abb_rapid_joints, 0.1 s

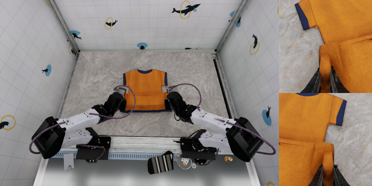R joints 44 65 25 -2 22 19, 266 -147 98, 76 18 -63, 23 -97 1, 11. L joints -43 63 23 -3 -19 -16, 256 143 95, 73 -23 -64, -30 -95 0, 11. Camera -184 -4 949, 49 4 -87, 3 -100 -3
T_ROB_R: MoveAbsJ [44.4,65.1,24.6,-2.3,22.4,18.8], vmax, fine, tool0;
T_ROB_R: g_MoveTo 11.3;
T_ROB_L: MoveAbsJ [-43.1,63.4,23.1,-2.7,-18.6,-16.5], vmax, fine, tool0;
T_ROB_L: g_MoveTo 11.4;

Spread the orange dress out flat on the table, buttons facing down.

T_ROB_R: MoveAbsJ [45.0,66.4,19.0,17.5,25.8,14.1], vmax, fine, tool0;
T_ROB_R: g_MoveTo 0.0;
T_ROB_L: MoveAbsJ [-42.5,64.4,17.1,16.8,-20.7,-11.6], vmax, fine, tool0;
T_ROB_L: g_MoveTo 0.0;
